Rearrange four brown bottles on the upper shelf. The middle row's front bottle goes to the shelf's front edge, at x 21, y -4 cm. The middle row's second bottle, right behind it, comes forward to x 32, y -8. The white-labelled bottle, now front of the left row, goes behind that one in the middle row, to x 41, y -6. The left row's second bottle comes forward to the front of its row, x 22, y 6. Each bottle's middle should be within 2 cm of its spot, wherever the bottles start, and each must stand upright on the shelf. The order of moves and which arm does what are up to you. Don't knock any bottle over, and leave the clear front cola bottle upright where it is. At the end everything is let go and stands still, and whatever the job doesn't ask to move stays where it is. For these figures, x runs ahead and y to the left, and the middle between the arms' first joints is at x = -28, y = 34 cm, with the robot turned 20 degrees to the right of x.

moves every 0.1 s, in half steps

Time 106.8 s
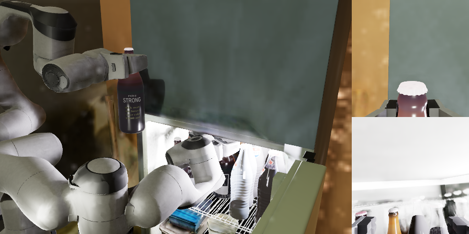C517 R553594512580484558560508420077e459591385 L464518478547491588588500453029e338502492

hold
hold
hold
hold
hold
R504500498e500500500
R501500497e499506498
Re497508499
Re497508499
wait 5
R495500493
R493502488
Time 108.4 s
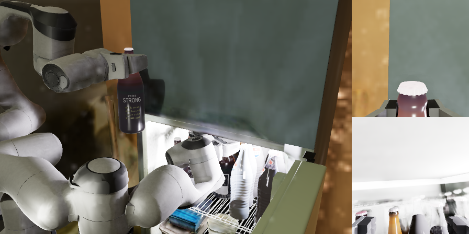C517 R553595512580484558560508420077e459591385 L464518478547491588588500453029e338502492

R490502487
R488504481497500499500
R484504478e488494477
R480506478496500500500e485490474
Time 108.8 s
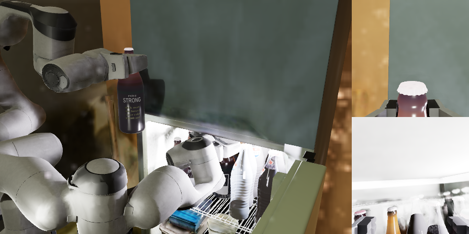C517 R553595510580485558560508420077e459591384 L464518478547491588588500453029e338502492

R477508477
R475508478494500500500
R475508478492500501500
R475508478491500499500
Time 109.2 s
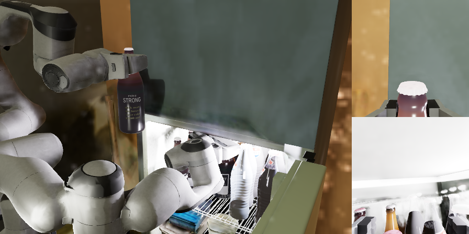C517 R552596508580486558559509420077e458591382 L464518478547491588588500453029e338502492

R476508480488500498500
R476510480488500498500
R476510480488500498500
R476510480488500498500
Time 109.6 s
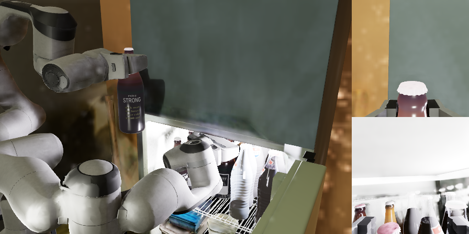C517 R551597506581488558559508420077e456590380 L464518478547491588588500453029e338502492

R478510479488500498500
R478512479487500499500
R478512479487498499500
R479512481487498499500
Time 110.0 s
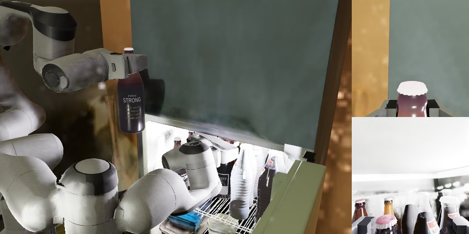C517 R550599503581491558559506419077e455589378 L464518478547491588588500453029e338502492

R481512480487498499500
R481512480487500499500
R481514480487500499500
R480512483487500499500
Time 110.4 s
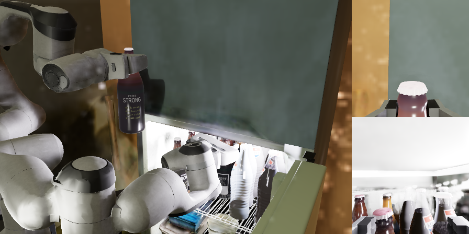C517 R550601501581493559559504419077e454587377 L464518478547491588588500453029e338502492

R480508489488498498500
R482504493490498498500
R482502494493500499500
R483502496495500498500
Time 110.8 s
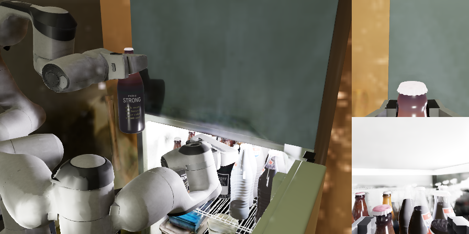C517 R549601500580495559559503420077e454586376 L464518478547491588588500453029e338502492

R483504496495500498500
R487502495
R491500495
R496498495
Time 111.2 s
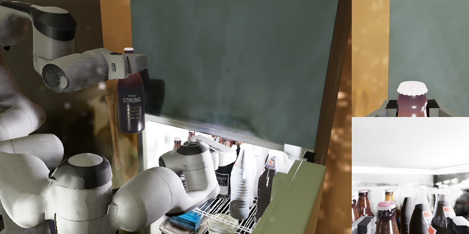C517 R547602499580495560560500420077e453585375 L464518478547491588588500453029e338502492

hold
hold
hold
R503500503
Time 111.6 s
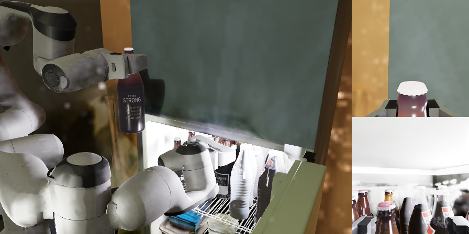C517 R547601499580495559559500420077e453584374 L464518478547491588588500453029e338502492

R503502503
R503502503
R503500503
R503500503
R503500503
R503500503
R503500503
R503500503
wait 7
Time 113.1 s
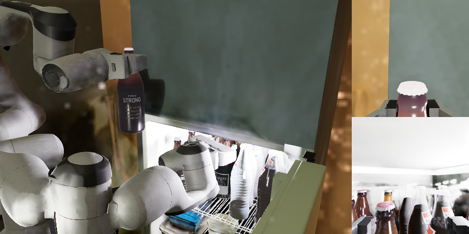C517 R548601499581495559559500419077e453584375 L464518478547491588588500453029e338502492

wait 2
R499504507
R500506515500502500500
R503510527499504503500
R505516537
R510520550
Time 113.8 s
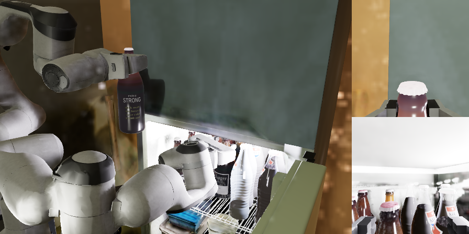C517 R548602503581496558558501419077e455584377 L464518478547491588588500453029e338502492

R515520557494502502500
R519516555494500502500e532488550
R521512550493498503500
R521508539493498503500
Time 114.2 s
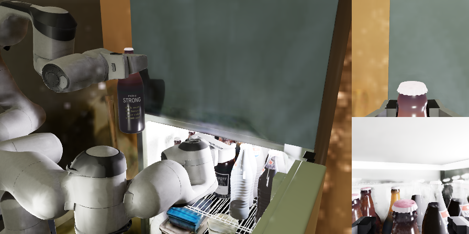C517 R550605512581498559559502419077e459584384 L464518478547491588588500453029e338502492

R518504527492498501500
R513502514494498500500
R506502504493498499500
R501502497493498499500
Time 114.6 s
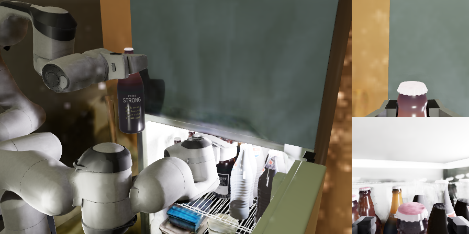C517 R552605515581499558558502419077e461584388 L464518478547491588588500453029e338502492

R500502494493498499500
R498502494493498499500
R498502494493498499500
R498500494
R498498496
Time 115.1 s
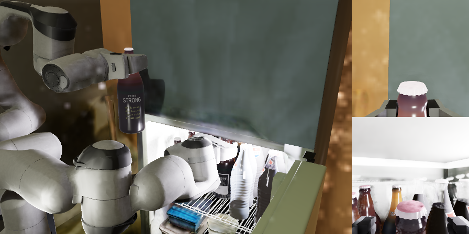C517 R552605515581500559559500419077e461583388 L464518478547491588588500453029e338502492

hold
hold
hold
hold
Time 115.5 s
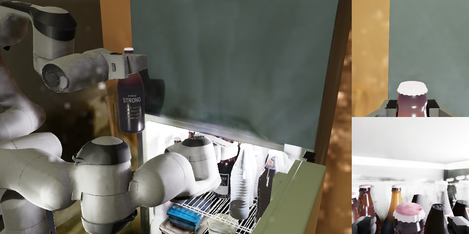C517 R552605514581500559559498419077e461581388 L464518478547491588588500453029e338502492

hold
hold
hold
hold
R498500501503500501460
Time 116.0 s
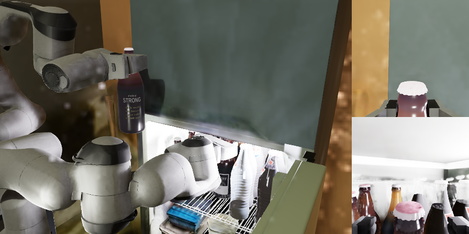C517 R552605514581500559559498419069e461581388 L464518478547491588588500453029e338502492

R498500501503500501460
R498500501503500501460
R498500501503500501460
R500500500503500501469
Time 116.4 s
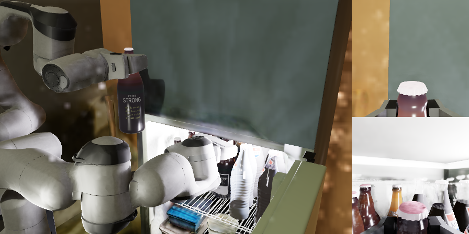C517 R552605515580500559559499420032e461581388 L464518478547491588588500453029e338502492

R500500500503500501469
R500500500503500501469
R500478500507500497490
R500458500510500492490
R500458500510500492490
R500458500510500492490
R500458500510500492490
R500458500510500492490
R500458500508500492490
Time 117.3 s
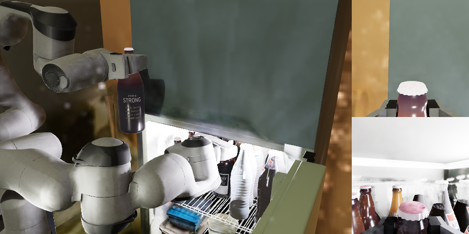C517 R551605515580499560560501420032e461582387 L464518478547491588588500453029e338502492

R500460500505500491490
R501462497503500492490
R503470497501502493490
R503482497
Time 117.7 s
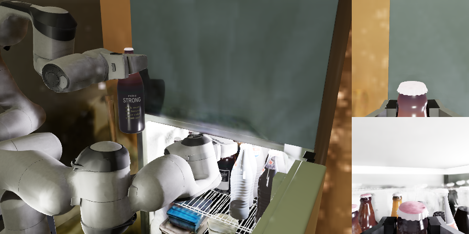C517 R551600514580495559560502420032e461583387 L464518478547491588588500453029e338502492

R502494499
hold
R497504503
R497504503
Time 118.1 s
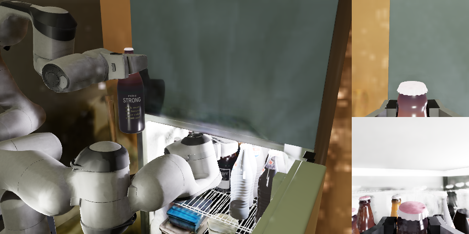C517 R551599514580494559559502420032e461583387 L464518478547491588588500453029e338502492

R506506508
R516508513
R529508522497506499490
R543510534497508497490
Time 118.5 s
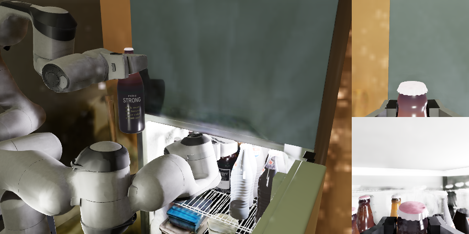C517 R552600515581494558558501419032e461583388 L464518478547491588588500453029e338502492

R552510545498510496490
R557512552498510496490
R553510547499510498490
R546510541499508498490
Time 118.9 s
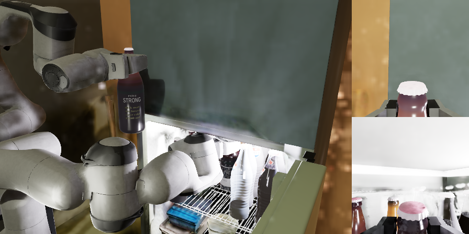C517 R557600520584492554554500416032e464583394 L464518478547491588588500453029e338502492

R535510526e514520539
R526510515e509520527
R522510506
R518508501
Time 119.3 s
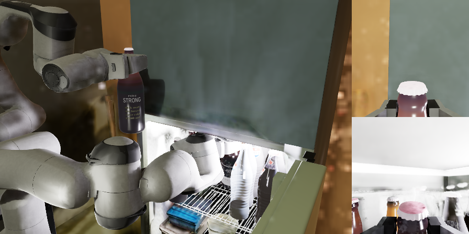C517 R559601523585492553553500415032e465584397 L464518478547491588588500453029e338502492

R516504502
R513502505
R511500506
R508498508
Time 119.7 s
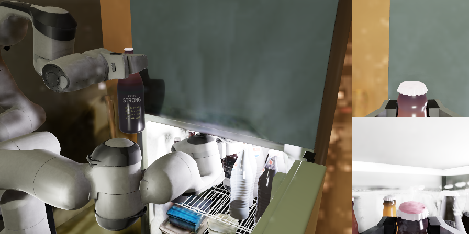C517 R561602522585493552552500414032e466585398 L464518478547491588588500453029e338502492

R504498509
R500500506
R497500503
hold
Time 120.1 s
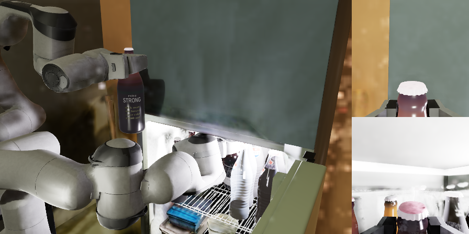C517 R561602523585493552552500415032e466586399 L464518478547491588588500453029e338502492

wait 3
R499506498
R499512498499500503490
R501518497
R502524499
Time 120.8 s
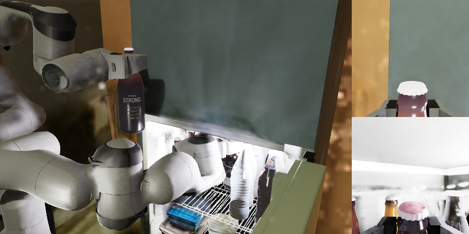C517 R561602523585493552553500415032e466587399 L464518478547491588588500453029e338502492

R502534499
R502540499497502503490
R500544500
R500546500499502507490
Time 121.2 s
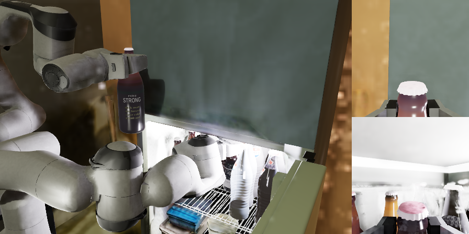C517 R561604523585493553553499415032e466588399 L464518478547491588588500453029e338502492

R502544499499502507540
R502544499499502507540
R502544499499502507540
R500558500497500508523
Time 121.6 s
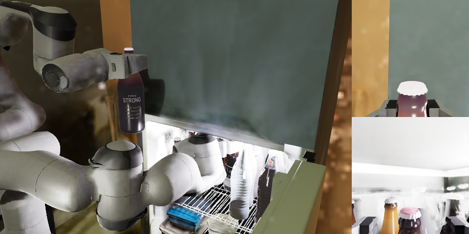C517 R562601523585491552552500415074e466588399 L464518478547491588588500453029e338502492

R497572499496500510500
R498570501496500510500
R498552501499500507500
R502530499500502506500
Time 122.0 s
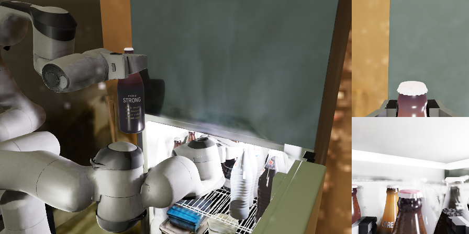C517 R561608524585495553553498415076e466588399 L464518478547491588588500453029e338502492

R504504498
R505488496503502503500
R505488496
R505488496
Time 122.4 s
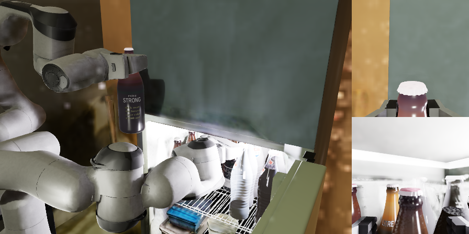C517 R561608524585495553553499415076e466589399 L464518478547491588588500453029e338502492

R505488496
R505488496
R503488497
R503490497
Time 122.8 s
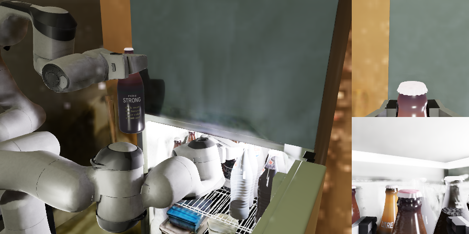C517 R561608524585495552552500415076e466589399 L464518478547491588588500453029e338502492

R501492497
R501494497
hold
hold
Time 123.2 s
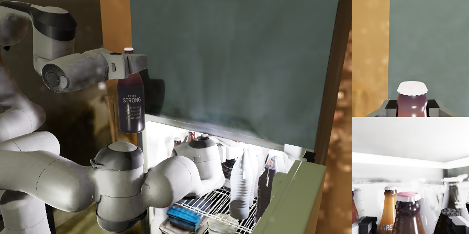C517 R562607523585495552552501415076e466588399 L464518478547491588588500453029e338502492

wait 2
R494498492
R490496482497496499500
R482490468497494499500
R475484456497492499500
R463478448499494498500
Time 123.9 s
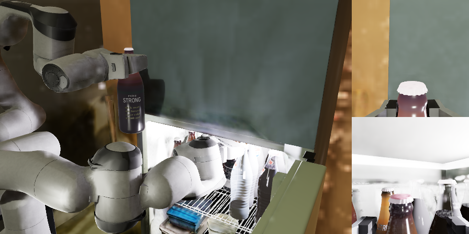C517 R562606520585495552553501415076e465588397 L464518478547491588588500453029e338502492

R455476445
R443482448500502496500
R435488454500506496500
R435494458498508496500
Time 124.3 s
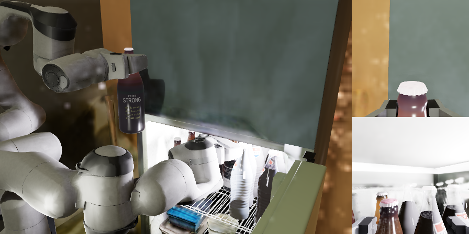C517 R558603512586493551551501414076e461586388 L464518478547491588588500453029e338502492

R438498461498508496500e470486443
R447504457497502499500e468484444
R457504451496494500500
R461502445496484500500
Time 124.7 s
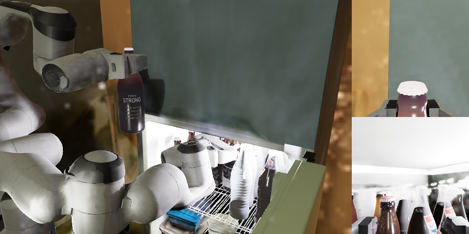C517 R553603505587494549550502413076e457586381 L464518478547491588588500453029e338502492

R463500442494476500500
R451498445496468500500
R440492451499462498500
R419490463501456497500e454530448
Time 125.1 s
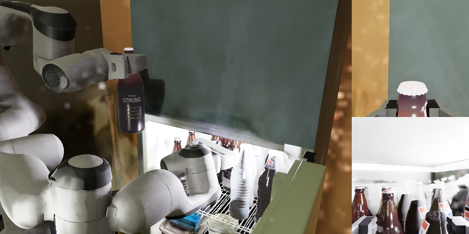C517 R548604497579497562562500421076e452585374 L464518478547491588588500453029e338502492

R403490471501452497500e455552454
R394492480500450500500
R392492485501450502500
R390494492501448502500
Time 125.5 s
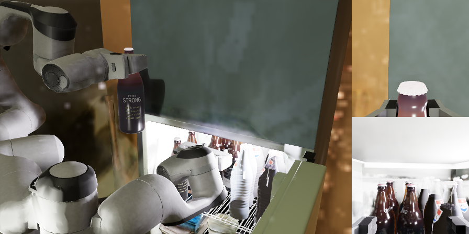C517 R534604492560503580580499440076e447586368 L464518478547491588588500453029e338502492

R387494500501448502500e480566489
R388492508501450502500
R391494515500452500500
R401494522501456497500
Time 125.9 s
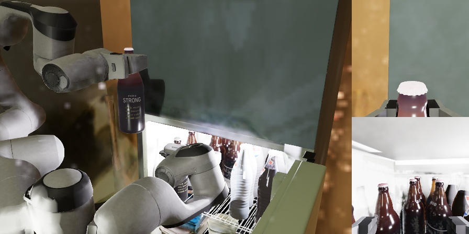C517 R519604493537509592593502463076e446589367 L464518478547491588588500453029e338502492

R413494530502462495500
R432494535506472493500
R448496537506478493500
R466498527508486492500e508534514
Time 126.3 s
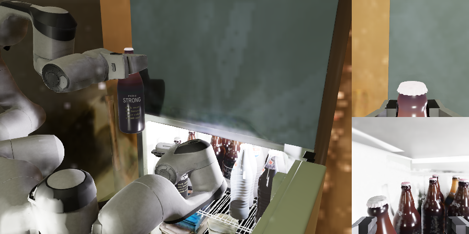C517 R510604496525511596597503475076e448590369 L464518478547491588588500453029e338502492

R477498518508490492500
R486500508508494492500
R494506502507496495500
R496504502505498496500
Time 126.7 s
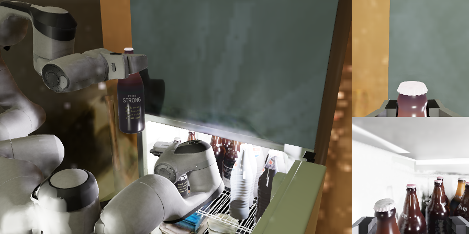C517 R508603498522510597597501478076e448590370 L464518478547491588588500453029e338502492

R496504502505498496500
R496504502506498498500
R496504502506498498500
hold
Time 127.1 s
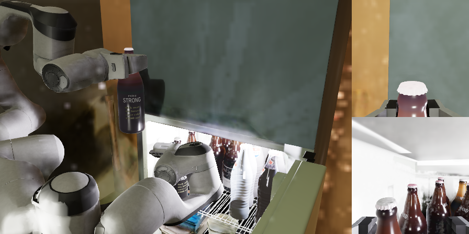C517 R508603498521508597598500479076e448592370 L464518478547491588588500453029e338502492

hold
hold
hold
hold
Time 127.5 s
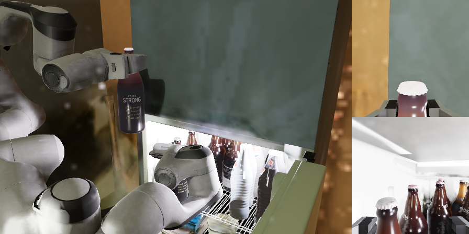C517 R508603498521506598598500479076e448595370 L464518478547491588588500453029e338502492

hold
hold
hold
hold
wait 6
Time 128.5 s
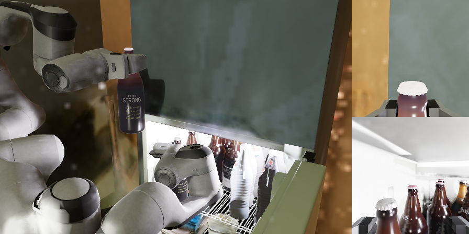C517 R508603498521506598598500479076e448595370 L464518478547491588588500453029e338502492

hold
hold
hold
hold
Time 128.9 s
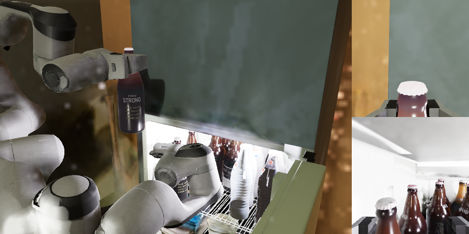C517 R508603498521507597598499479076e448593370 L464518478547491588588500453029e338502492

hold
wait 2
R492502492499496503500
R485504485499494503500
R480506478496490502500
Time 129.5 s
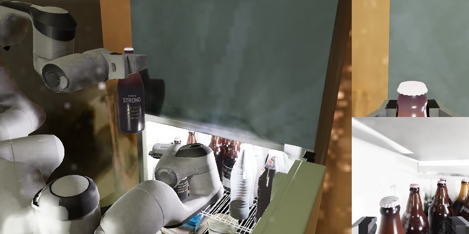C517 R506603497519508598598500481076e448593370 L464518478547491588588500453029e338502492

R479506476496488502500
R483506490498490501500
R489506505498492501500
R496508528500494500500
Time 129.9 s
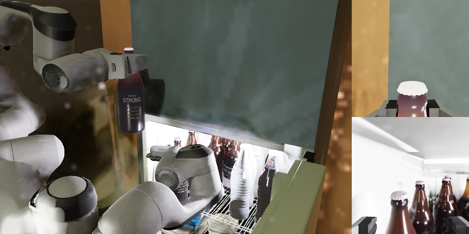C517 R504604495514510599599500486076e447593369 L464518478547491588588500453029e338502492

R499512544
R500514561500498500500
R502514571502504499500
R503514568504508498500
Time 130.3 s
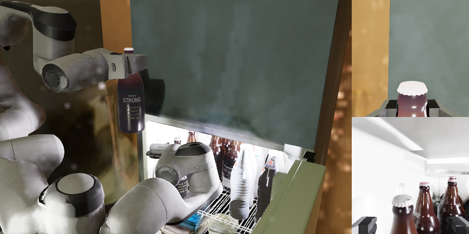C517 R503605502513509599599500487076e450593372 L464518478547491588588500453029e338502492

R503512558504510498500
R502510536502508499500
R500508520502506499500
R499506509
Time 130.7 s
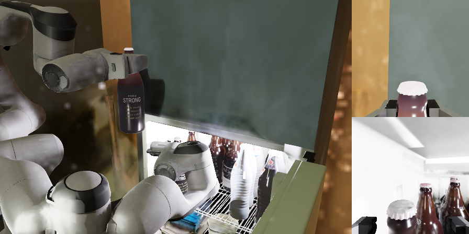C517 R503605507516508598599501484076e452594375 L464518478547491588588500453029e338502492

R500506504
R498506505
R498506505
R498506505
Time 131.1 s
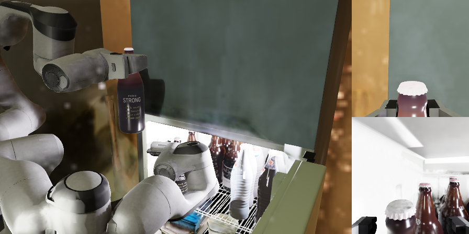C517 R503606507517508598599501483076e452594375 L464518478547491588588500453029e338502492

R497504503
hold
hold
hold
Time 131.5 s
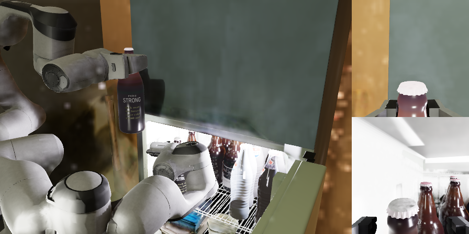C517 R503606508517508598598500483076e452594375 L464518478547491588588500453029e338502492

hold
hold
R499498498500500500460
R500498500500500500460
